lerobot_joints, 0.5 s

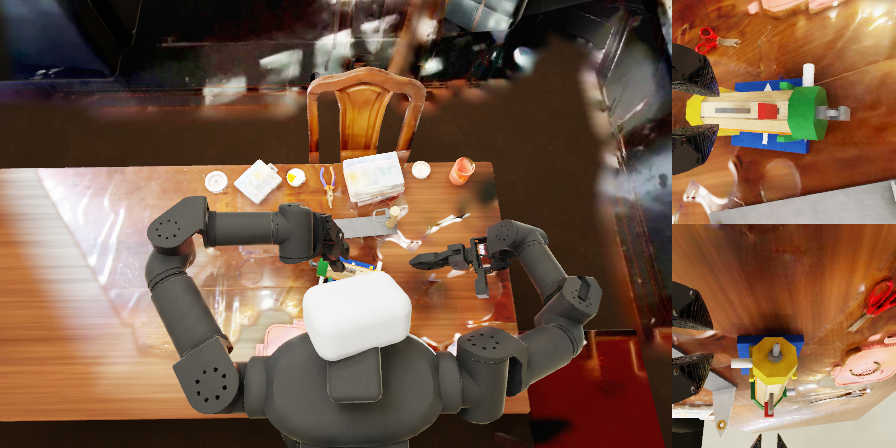R joints -39 -59 58 -70 80 -69 -35, 328 -222 78, -1 88 -48, 14 48 87, 21. L joints -90 34 -102 -118 -129 -55 35, 318 -4 154, -17 -31 -93, 96 -28 -8, 25. Camera 28 25 1325, 33 0 -94, -2 -100 0
{"right_j1.pos": -38.8, "right_j2.pos": -59.2, "right_j3.pos": 58.4, "right_j4.pos": -69.7, "right_j5.pos": 80.5, "right_j6.pos": -68.7, "right_j7.pos": -34.8, "right_grip.pos": 23, "left_j1.pos": -89.9, "left_j2.pos": 33.7, "left_j3.pos": -101.5, "left_j4.pos": -118.4, "left_j5.pos": -128.8, "left_j6.pos": -55.1, "left_j7.pos": 34.8, "left_grip.pos": 27}

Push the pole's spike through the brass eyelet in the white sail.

{"right_j1.pos": -38.8, "right_j2.pos": -59.2, "right_j3.pos": 58.5, "right_j4.pos": -69.8, "right_j5.pos": 80.5, "right_j6.pos": -68.5, "right_j7.pos": -34.9, "right_grip.pos": 23, "left_j1.pos": -87.3, "left_j2.pos": 32.0, "left_j3.pos": -102.8, "left_j4.pos": -116.6, "left_j5.pos": -130.1, "left_j6.pos": -54.0, "left_j7.pos": 32.8, "left_grip.pos": 28}
